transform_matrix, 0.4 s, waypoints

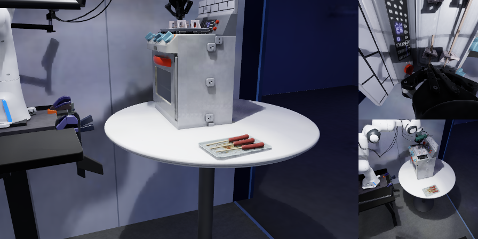R 723 133 418, 22 20 -96, -97 13 -19, 4. Camera 134 -1094 367, 41 86 -29, 90 -43 0
matrix: -0.087 -0.973 0.216 0.723 -0.972 0.130 0.196 0.133 -0.219 -0.193 -0.956 0.418; gripper: 0.004

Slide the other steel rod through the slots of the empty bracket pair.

matrix: -0.120 -0.971 0.207 0.731 -0.987 0.140 0.082 0.122 -0.109 -0.194 -0.975 0.410; gripper: 0.000
